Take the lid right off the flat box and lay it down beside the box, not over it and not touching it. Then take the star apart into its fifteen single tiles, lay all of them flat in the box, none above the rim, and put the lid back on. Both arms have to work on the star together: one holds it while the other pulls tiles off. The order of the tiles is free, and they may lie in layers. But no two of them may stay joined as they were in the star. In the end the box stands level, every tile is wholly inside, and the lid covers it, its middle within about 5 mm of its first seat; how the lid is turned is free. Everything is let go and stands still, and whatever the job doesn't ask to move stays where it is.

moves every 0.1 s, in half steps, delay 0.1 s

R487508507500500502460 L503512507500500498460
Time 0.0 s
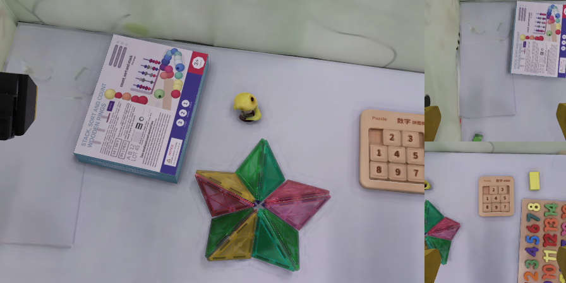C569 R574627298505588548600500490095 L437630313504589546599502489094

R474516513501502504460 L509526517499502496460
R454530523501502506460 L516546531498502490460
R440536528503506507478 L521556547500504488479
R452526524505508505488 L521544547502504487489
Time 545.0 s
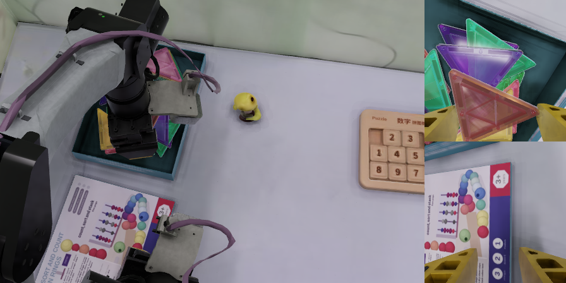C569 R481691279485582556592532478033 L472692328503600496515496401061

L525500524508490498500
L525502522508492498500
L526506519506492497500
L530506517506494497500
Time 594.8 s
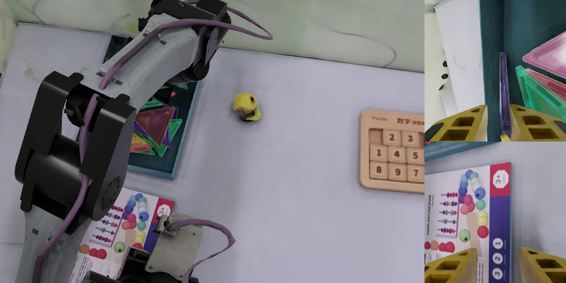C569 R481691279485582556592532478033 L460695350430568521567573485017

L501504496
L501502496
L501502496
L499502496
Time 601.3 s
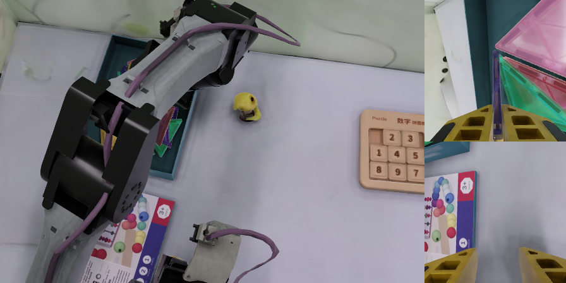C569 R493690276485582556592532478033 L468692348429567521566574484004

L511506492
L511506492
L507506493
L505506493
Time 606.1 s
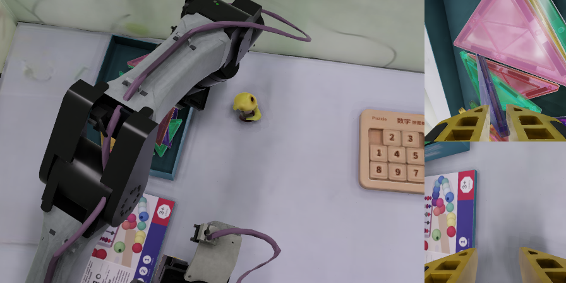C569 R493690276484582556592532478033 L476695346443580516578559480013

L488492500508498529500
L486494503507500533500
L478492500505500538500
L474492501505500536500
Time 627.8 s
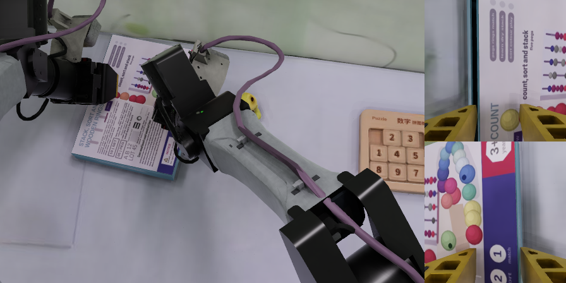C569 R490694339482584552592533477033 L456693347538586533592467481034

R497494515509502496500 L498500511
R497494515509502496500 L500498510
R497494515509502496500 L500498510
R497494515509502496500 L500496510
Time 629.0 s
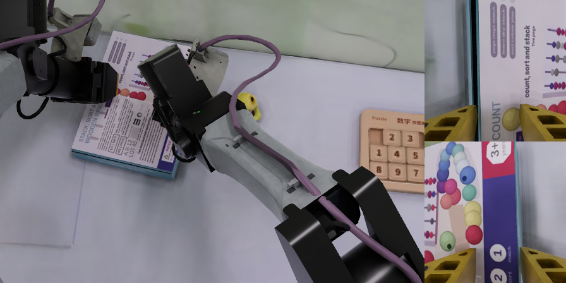C569 R490694341485583554592531477034 L456693348540586533592466479034

R496492503 L500496502
R496494503 L500496502
R496494503 L500496502
R496494503 L500496502
R496494503
R496494503 L500496502
R496494503
R496494503
R498494502
R498494502
R498494502
R498494502
R498496502 L500500502
R498494502
R498496502 L498500502
R500496500 L496502501
L496502501
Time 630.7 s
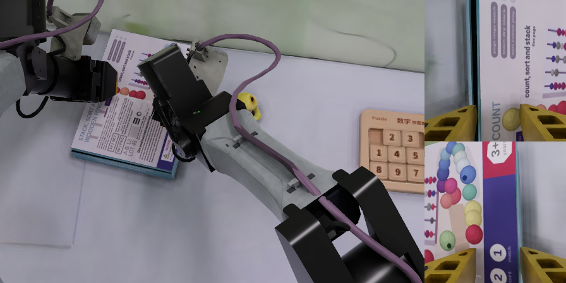C569 R490694341485582555592532478034 L456693349540585534592466479034

L496504501
R505502493 L502504498
R509504492 L502506498
R510504490 L503506495
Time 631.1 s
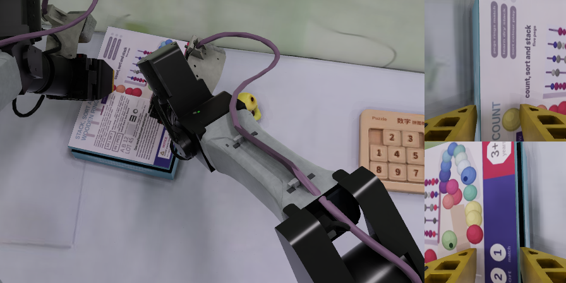C569 R488693342482581556591534479034 L454692349539585535592466480034

R510504490 L503506495
R510504490 L503506495
R509504492 L501506496
R509502494 L501506496
R507500495 L499506496
R506500497 L499508496
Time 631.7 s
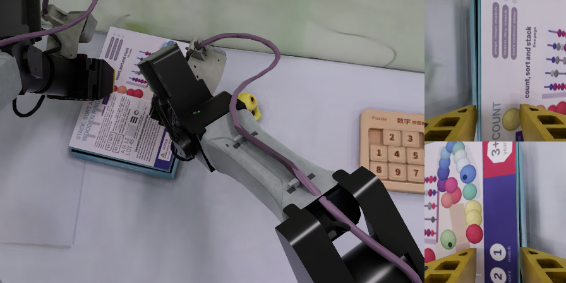C569 R489694341483582555592533478034 L455692349540585535591465479034

R504500499 L499508496
R504504499 L499506496
R504504499 L499506496
R504504499 L499506496
R504504499 L497506496
R504504499 L499506496
R504504499 L499506496
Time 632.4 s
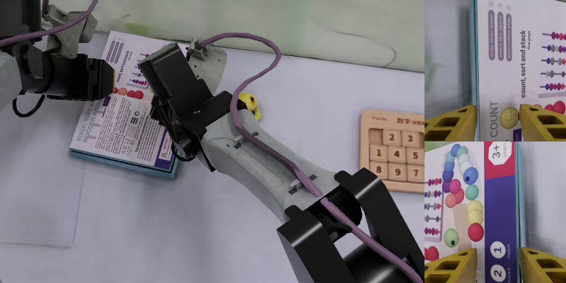C569 R489693341483582555592533478034 L455692349540585535591465479034

R504504499 L500504498
R502502500 L498504498
hold
hold
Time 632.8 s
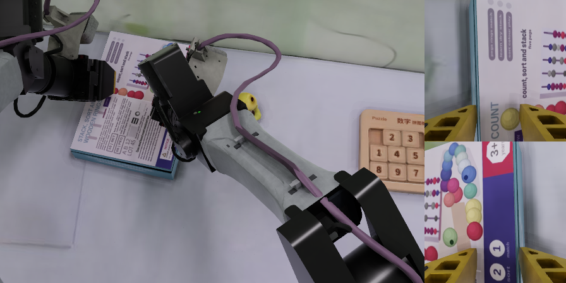C569 R489693341483582554592533478034 L455693349540585534591465479034

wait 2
R502502500
R502504500
R504504499
R504504499
R504502501
R502500502
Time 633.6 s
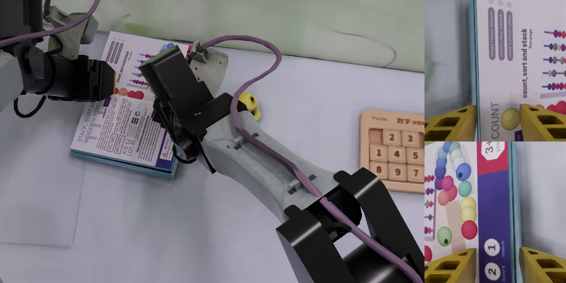C569 R490694340484583554592532478034 L455693349540585534592465479034

R504500501
R504500499 L498500500
R506498499 L496500501
R508498498 L494500501
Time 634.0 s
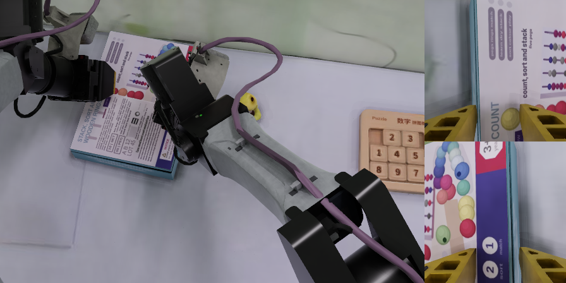C569 R490694340484583554592532478034 L455693349540585534592465479034

R506498501 L494500501
R505498503
R503498506
R501498506
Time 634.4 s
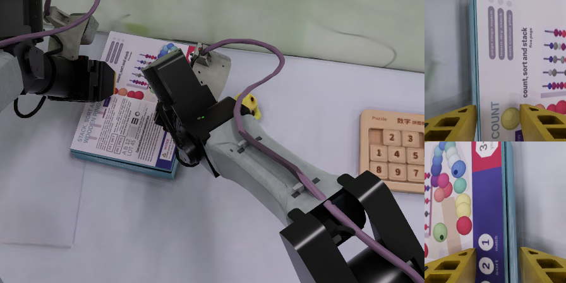C569 R491694339484583554592532478034 L455693349540585534592466479034

R501498506
R501498504
R498498502
R496498501 L498496502
R496498501 L498498502
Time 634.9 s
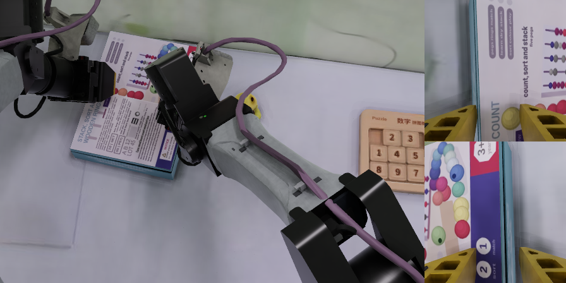C569 R491694340485582555592532478034 L455693349540586533592466479034

R496498501 L498496502
L499496504
L501496504
L501496504
L501496504
L501496504
L501496504
L501498504
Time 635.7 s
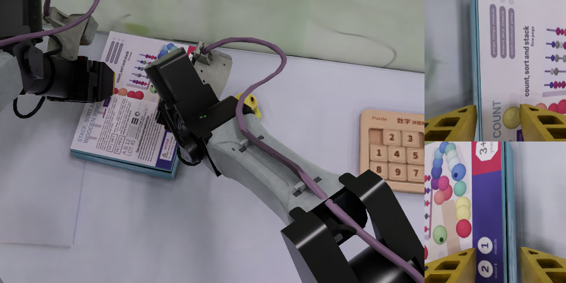C569 R491694340484582554592532478034 L455693349540586533592466479034

L502498502
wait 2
R500494500
R502490500
R502484500 L504498499
R502480500 L504498499
R504482499 L504498499
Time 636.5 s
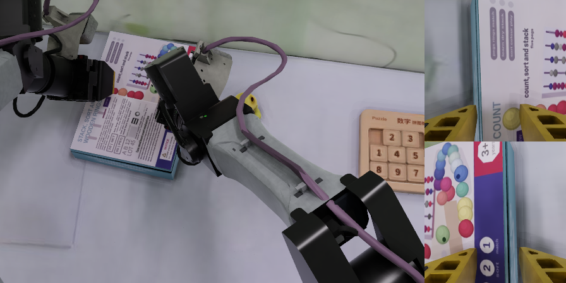C569 R491693340483582555592533479034 L455693349540585534592466479034

R504480497 L506498499
R504480499 L506500497
R504480499 L506498497
R504484499 L504498497
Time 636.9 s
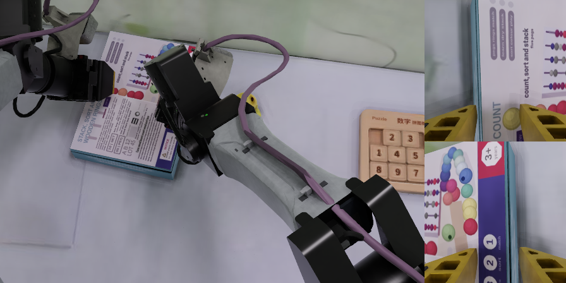C569 R491691340483582555592533479034 L455693349540585534592466479034

R504490499 L506498497
R504494499 L506500497
R504496499 L506500497
R504494501 L506500497
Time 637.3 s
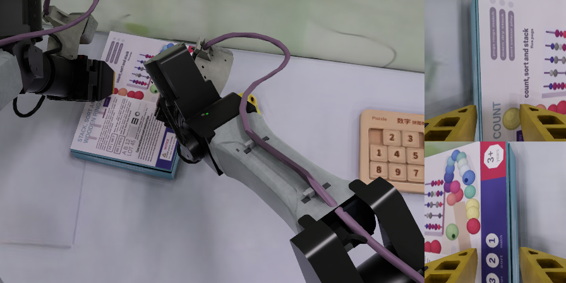C569 R491690339483582555592533479034 L455693349540585534592466479034

R502494502 L506498497
R502496502 L504498497
hold
hold
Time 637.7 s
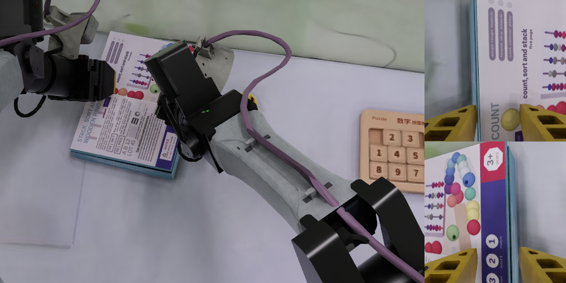C569 R492690340484582555592533478034 L455693349540585534592466479034

hold
L502498498
L502496498
L502496498
L502496498
L502496498
L502496498
hold
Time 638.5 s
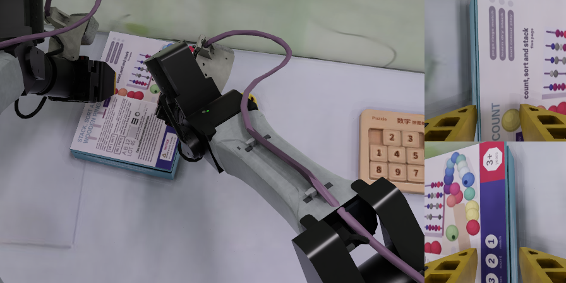C569 R492690340484582554592532478034 L455693349539585534592466479034

hold
hold
hold
hold
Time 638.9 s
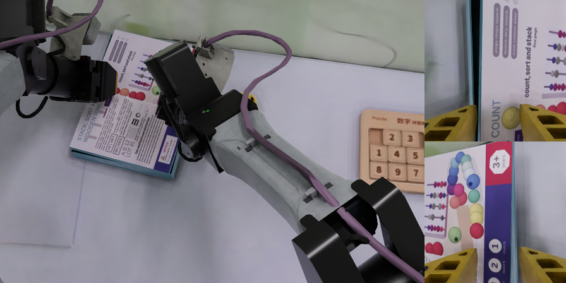C569 R492690340484582554592532478034 L456693349540585534592466479034

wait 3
R496496501 L496500501
R494494501 L496500503
R489494504 L493500503
R483494505 L491500506
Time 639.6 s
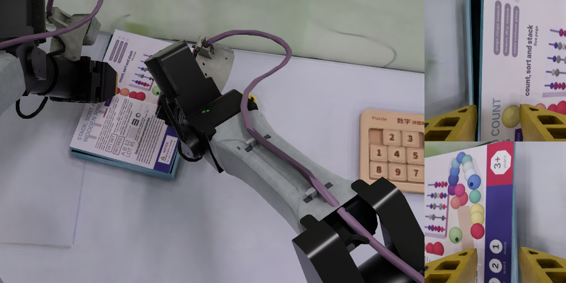C569 R492689340484582555592533478034 L456693348540586533592466479034

R483498505 L491500506
R486510503 L489498508
R485520499 L488496511
R487526496495502497500 L488496512
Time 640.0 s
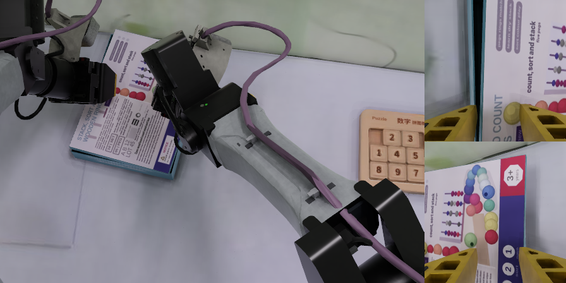C569 R490686342482580557591535479034 L455693348540586532592465480034

R489530494495502495500 L491496514
R493534493495502495500 L492494514
R497534494493502495500 L495494515
R497534496493502495500 L495494515
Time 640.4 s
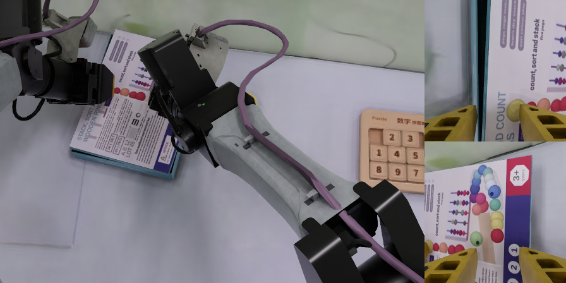C569 R489685342482580557591535480034 L454693347540586532592465481034

R497534496493502495500 L494496513
R497532494495502495500 L498502509
R499522494495502497500 L499506504
R502510498 L500508502
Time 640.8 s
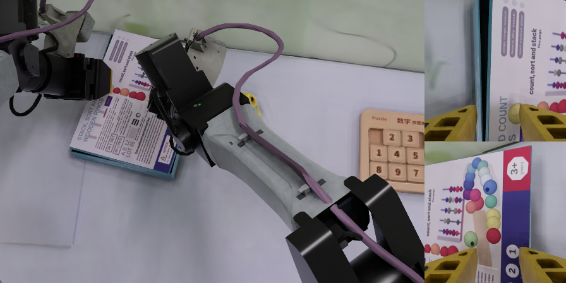C569 R488689341483582555592533479034 L454692349540585534592466479034

L500508502
L500508502
L500506502
L500504502
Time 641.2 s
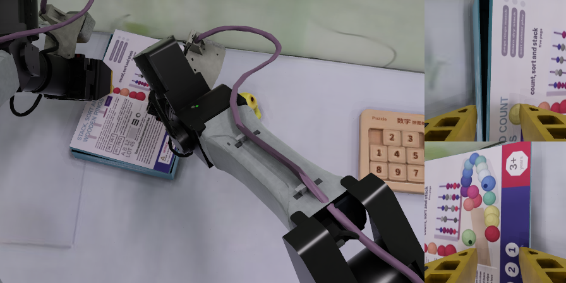C569 R488689341483582555592533478034 L454692349540585533591465479034

hold
hold
hold
hold
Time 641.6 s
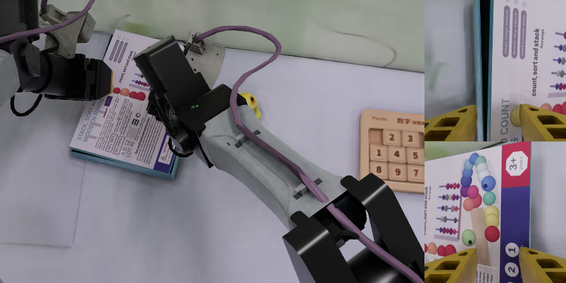C569 R488689341483582555592533478034 L454693349540585534591466479034

hold
R500502500
R500504500
R500506500
R498506500
R498508500
R498506500
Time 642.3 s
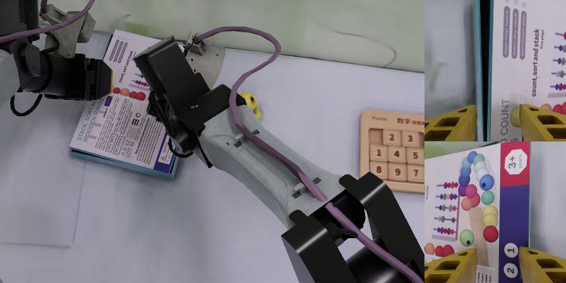C569 R488690341484582554592533478034 L454693349540585534591466479034

R500506500
R498504500
R500504500
R500506500
R500506500
R500506500
R500506498
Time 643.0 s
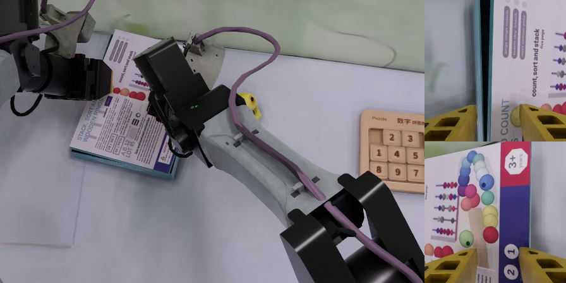C569 R488690341484582555592533478034 L454693349540585534591466479034

R502506498
R502506498
hold
hold
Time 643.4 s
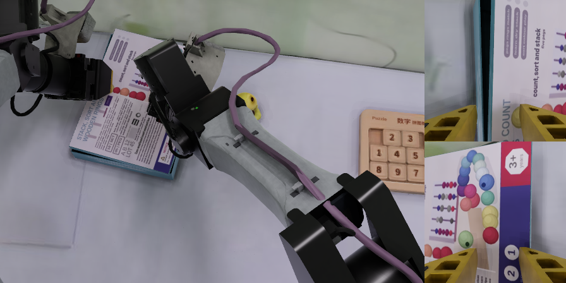C569 R488691341483582555592533478034 L454693349540585534591466479034

hold
R502494498
R502488498
R510484522507502493500
R519482547512506488500
R523482567515506485500
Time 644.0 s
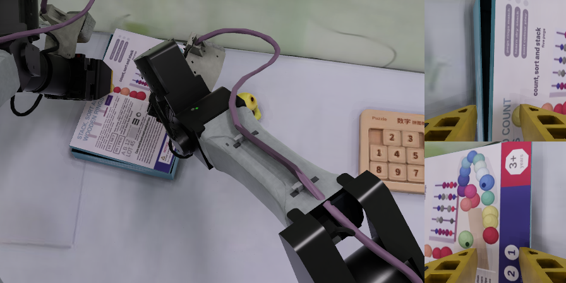C569 R489690343485581556592532478034 L454693349540585534591466479034

R525484575517506484500
R525484566515504485500
R517482556514502487500
R508478541513500491500
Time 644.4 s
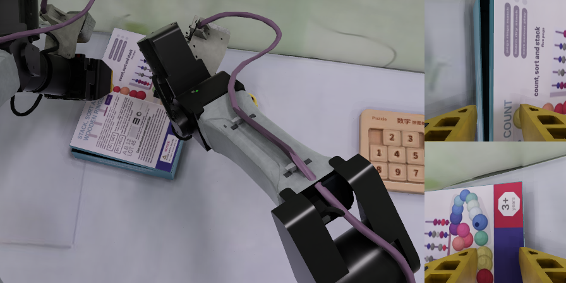C569 R492691351492579561593528476034 L454693349540585534591466479034

R505478536511500494500
R507480533509500496500
R505480538509500496500
R507480537509500496500
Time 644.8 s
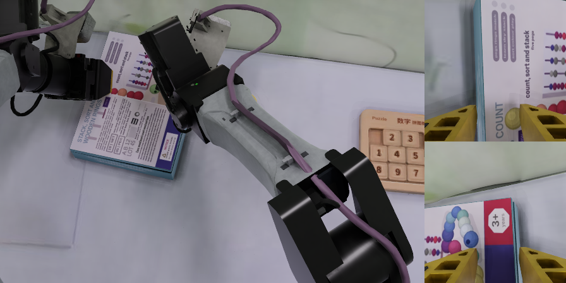C569 R493691355495578563594525477034 L454693349540585534591466479034

R505480536509500496500
R502480532510500498500
R501482526510498498500
R500484522508498500500
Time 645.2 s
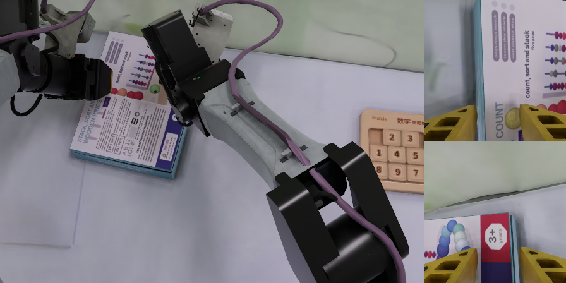C569 R494692357497577564594524476034 L454693349540585534591466479034

R498482519508498500500
R499484516506500501500
R499486515
R499486515
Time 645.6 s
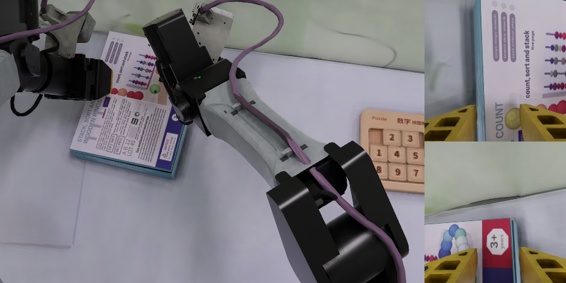C569 R494691358496576565594524477034 L454693349540585534591466479034

R499486515
R498484513
R500486510
R499490506
R498494502
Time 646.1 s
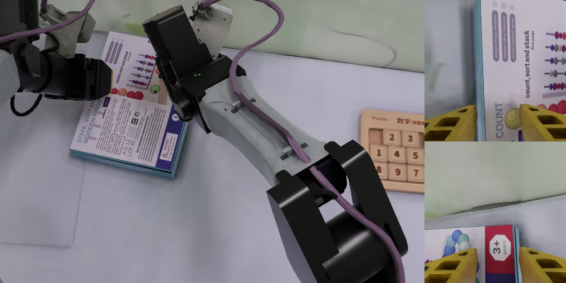C569 R494690360496575566594524477034 L454693349540585534591466479034

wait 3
R498502500
R498504500
R498506500
R500508498
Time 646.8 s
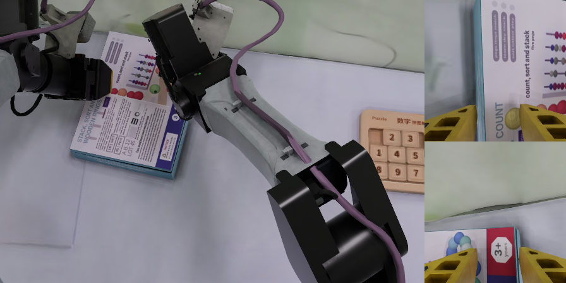C569 R494690360496574567594525478034 L454693349540585534591466479034

R500512498
R500514498
R501516496
R501516496
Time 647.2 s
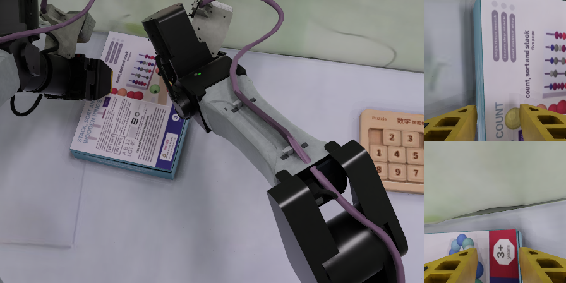C569 R494690361496574567594525478034 L454693349540585534591466479034

R503514495
R503514493
R503514493
R503514493
R503514493
R503514493
R501510494
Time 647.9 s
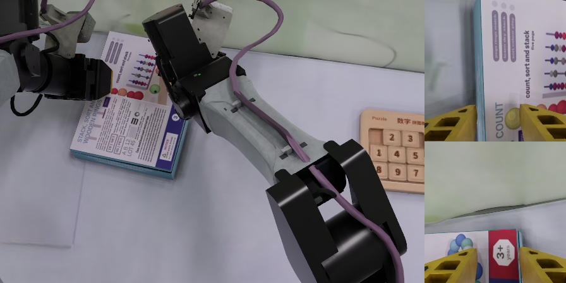C569 R494691360496574567594525478034 L454693349540585534591466479034

R501506496
hold
hold
hold
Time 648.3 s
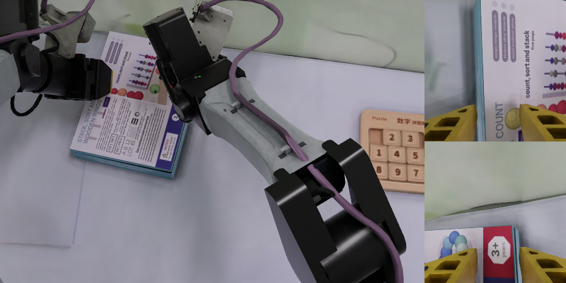C569 R494692360497575566594524477034 L454693349540585534591466479034

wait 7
R500490500
R498484500
R494480501
R491478504
R487480507
R483482509
R485490507
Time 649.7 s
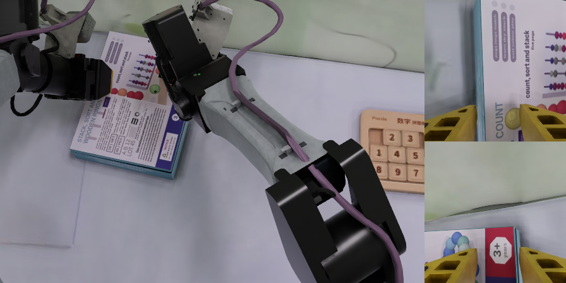C569 R494690360496574567594525478034 L454693349540585534591466479034

R490502502
R491506498
R494502499
R494500499
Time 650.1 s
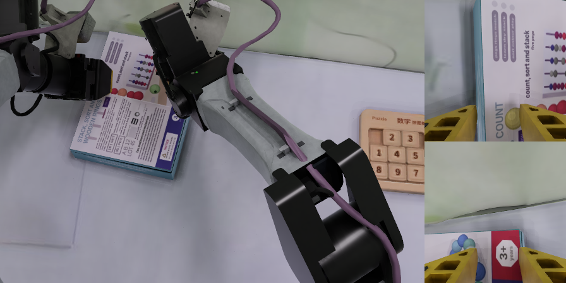C569 R493690361496574567594525478034 L454693349540585534591466479034

R494498499
R494498499
R494498499
R496498501
hold
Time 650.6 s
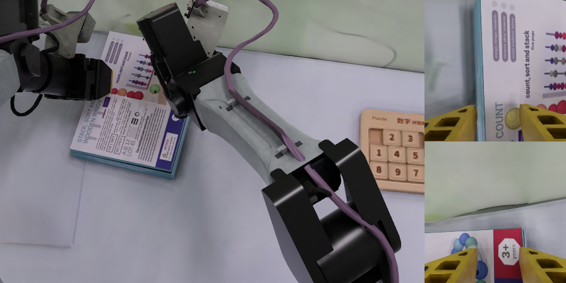C569 R493690361497575567594524478034 L454693349540585534591466479034

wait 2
R500502502
R500504502
R500506502
R500508502
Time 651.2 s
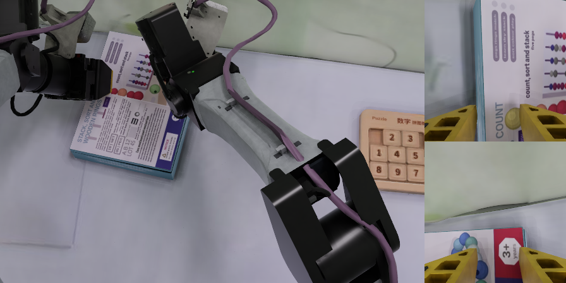C569 R492691361497575566594524477034 L454693349540585534591466479034

R500508502
R500510502
R500508502
R500506502
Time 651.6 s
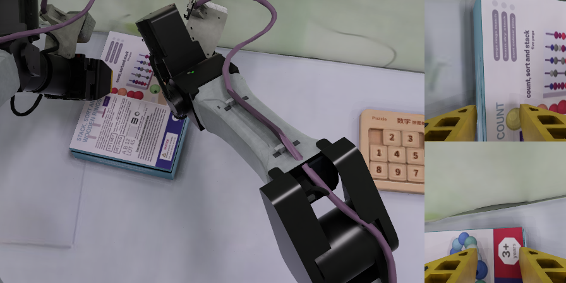C569 R493691361497575566594524477034 L454693349540585534591466479034

R500504500
R500504500
R500506500
R502506498
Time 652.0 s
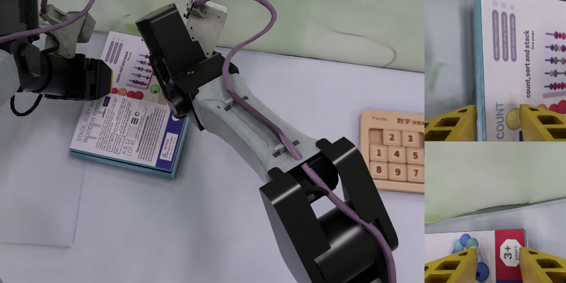C569 R492691361497574567594525477034 L454693349540585534591466479034

R504508497
R503506495
R502504498
hold
